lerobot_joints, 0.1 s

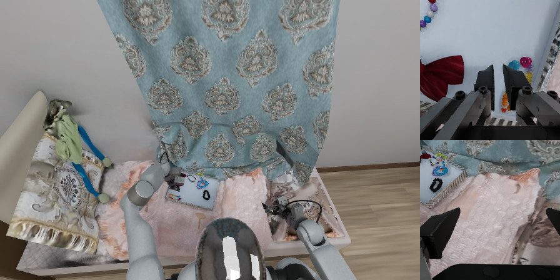R joints -105 43 56 128 47 -34 -8, 413 -315 275, 77 25 -58, 30 -95 -2, 98. L joints -20 -73 108 -36 -54 -6 53, 623 209 66, 0 -23 -97, -100 7 -2, 14. Camera -69 42 1345, 66 -4 -75, -7 -100 0
{"right_j1.pos": -104.8, "right_j2.pos": 43.3, "right_j3.pos": 56.1, "right_j4.pos": 127.7, "right_j5.pos": 46.8, "right_j6.pos": -34.1, "right_j7.pos": -8.1, "right_grip.pos": 100, "left_j1.pos": -20.1, "left_j2.pos": -72.5, "left_j3.pos": 107.8, "left_j4.pos": -36.5, "left_j5.pos": -53.7, "left_j6.pos": -5.8, "left_j7.pos": 53.0, "left_grip.pos": 14}

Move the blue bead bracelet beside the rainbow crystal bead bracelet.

{"right_j1.pos": -104.8, "right_j2.pos": 43.3, "right_j3.pos": 56.1, "right_j4.pos": 127.7, "right_j5.pos": 46.8, "right_j6.pos": -34.1, "right_j7.pos": -8.1, "right_grip.pos": 100, "left_j1.pos": -20.3, "left_j2.pos": -71.2, "left_j3.pos": 103.7, "left_j4.pos": -41.2, "left_j5.pos": -53.5, "left_j6.pos": -0.4, "left_j7.pos": 48.6, "left_grip.pos": 14}
